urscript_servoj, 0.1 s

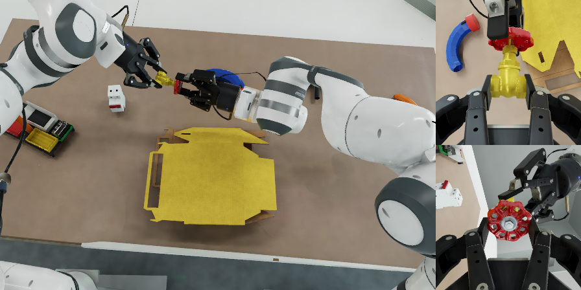R joints 12 22 23 -114 126 122 126, 541 132 214, 21 98 6, 11 -8 99, 54. L joints -8 -1 -6 -116 -39 118 112, 548 186 221, 2 -57 -82, -97 21 -16, 40. Camera 8 1 965, 43 2 -90, 7 -100 2
servoj([0.2069, 0.3918, 0.3946, -1.9819, 2.1953, 2.1355, 2.2056]) # right
rq_move(99) # right
servoj([-0.1397, -0.0221, -0.0981, -2.0240, -0.6823, 2.0541, 1.9616]) # left
rq_move(140) # left

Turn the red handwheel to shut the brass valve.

rq_move(193) # right
servoj([-0.1390, -0.0263, -0.0973, -2.0277, -0.6813, 2.0643, 1.9790]) # left
rq_move(255) # left
